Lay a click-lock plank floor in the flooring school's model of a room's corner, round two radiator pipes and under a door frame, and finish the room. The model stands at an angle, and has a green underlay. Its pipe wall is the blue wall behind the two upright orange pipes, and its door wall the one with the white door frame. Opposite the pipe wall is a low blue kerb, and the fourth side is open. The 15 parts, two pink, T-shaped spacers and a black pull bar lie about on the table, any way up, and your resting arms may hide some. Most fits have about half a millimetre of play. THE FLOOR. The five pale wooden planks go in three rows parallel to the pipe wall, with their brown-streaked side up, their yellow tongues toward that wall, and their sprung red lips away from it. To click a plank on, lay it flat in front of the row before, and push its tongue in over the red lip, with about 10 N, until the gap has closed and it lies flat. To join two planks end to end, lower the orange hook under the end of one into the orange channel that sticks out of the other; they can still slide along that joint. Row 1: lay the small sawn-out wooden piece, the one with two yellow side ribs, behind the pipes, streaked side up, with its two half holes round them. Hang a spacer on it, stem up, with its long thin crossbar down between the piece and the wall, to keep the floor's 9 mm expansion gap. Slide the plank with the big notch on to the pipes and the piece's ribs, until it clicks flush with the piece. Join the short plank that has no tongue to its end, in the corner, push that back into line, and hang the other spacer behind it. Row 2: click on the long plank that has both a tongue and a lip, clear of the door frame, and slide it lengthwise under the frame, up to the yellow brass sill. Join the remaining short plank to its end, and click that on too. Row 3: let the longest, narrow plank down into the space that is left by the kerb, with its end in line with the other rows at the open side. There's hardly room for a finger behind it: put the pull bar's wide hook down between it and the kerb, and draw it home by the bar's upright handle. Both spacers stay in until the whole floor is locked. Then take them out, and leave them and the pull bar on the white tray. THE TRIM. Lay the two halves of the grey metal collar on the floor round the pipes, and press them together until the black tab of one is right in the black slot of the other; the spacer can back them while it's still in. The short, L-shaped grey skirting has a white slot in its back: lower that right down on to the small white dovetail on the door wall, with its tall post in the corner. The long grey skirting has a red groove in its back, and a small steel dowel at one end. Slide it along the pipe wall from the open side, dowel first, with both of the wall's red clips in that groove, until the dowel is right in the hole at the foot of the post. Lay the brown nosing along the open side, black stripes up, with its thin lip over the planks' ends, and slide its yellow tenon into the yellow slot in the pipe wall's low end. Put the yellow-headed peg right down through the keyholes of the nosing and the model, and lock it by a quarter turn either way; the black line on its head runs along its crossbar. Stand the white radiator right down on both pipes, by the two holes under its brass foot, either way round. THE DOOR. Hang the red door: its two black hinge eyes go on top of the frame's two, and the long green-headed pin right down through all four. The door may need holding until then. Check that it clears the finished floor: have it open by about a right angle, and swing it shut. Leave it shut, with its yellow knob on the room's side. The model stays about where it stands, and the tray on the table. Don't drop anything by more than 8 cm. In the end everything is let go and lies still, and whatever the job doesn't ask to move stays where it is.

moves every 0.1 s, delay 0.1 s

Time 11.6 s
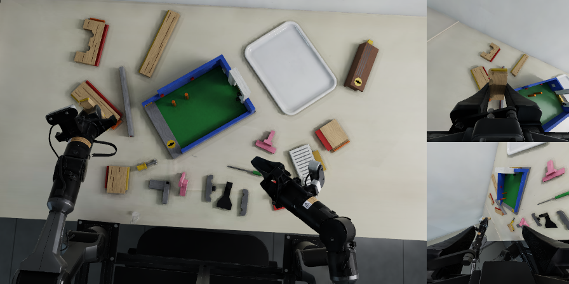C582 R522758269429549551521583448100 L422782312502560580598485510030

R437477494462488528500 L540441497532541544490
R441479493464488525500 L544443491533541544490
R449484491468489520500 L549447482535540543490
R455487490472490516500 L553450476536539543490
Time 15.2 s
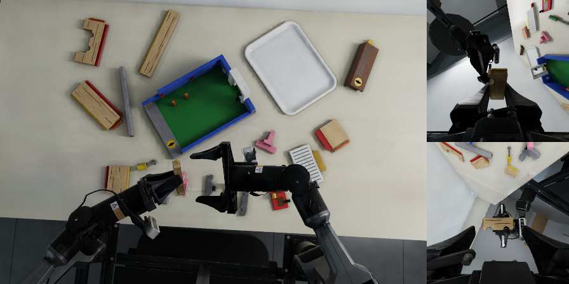C582 R490752264406534504511540409100 L481753265589502546478590538030

R491501500501499500500
R485501500
R483501501502499500500
R485502503
R488503504
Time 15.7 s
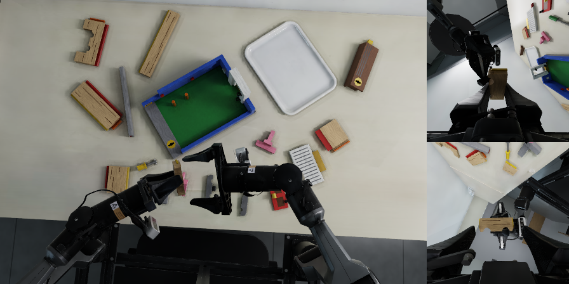C582 R485752263406533501513540409100 L481753264589502546478590538030

R490503504
R494502504
R494502503
R494502503
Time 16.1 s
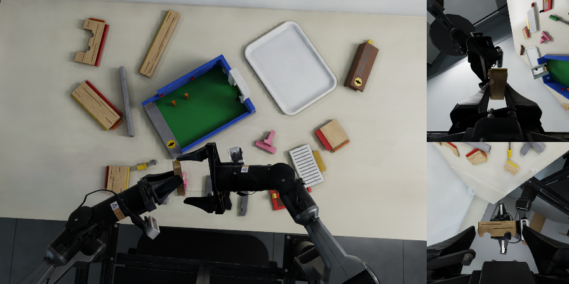C582 R482753263406533501513540409100 L481753264589502546478590539030

R492503503
R493503504
R495502504
R498500504
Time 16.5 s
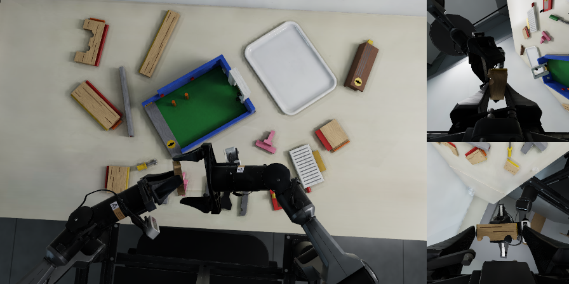C582 R480754263406533501513540409100 L481752264589502546478590539030

R499500503
R500500503
R500500503
R500500503
R500500503
R500500503
R500500503
R500500502
